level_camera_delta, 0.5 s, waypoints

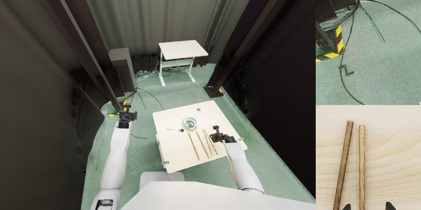R 518 941 304, -10 87 49, 98 0 21, 28. L -234 725 432, -9 61 79, 99 15 0, 89. Base. Camera 999, 0 82 57, 100 -1 0

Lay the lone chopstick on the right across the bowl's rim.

R505541457499499500501 L500500500 B500500500
